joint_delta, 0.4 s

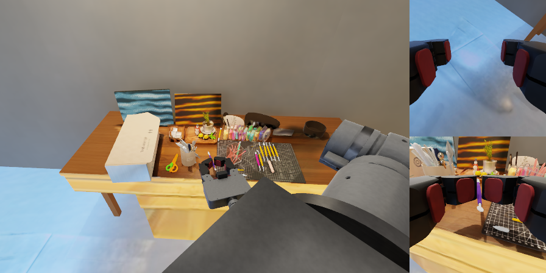R joints 91 -71 29 76 -71 -81 -62, 597 -534 79, 85 -48 -20, -49 -87 1, 2. L joints -82 -92 107 -96 21 45 -28, 702 411 -63, 73 0 -68, 2 -100 2, 106. Torso joints 569. Base. Head -43 39. Camera 116 -39 789, 57 -53 -63, -68 -73 0

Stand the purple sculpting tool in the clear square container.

R487522513543506516517498 B500500500
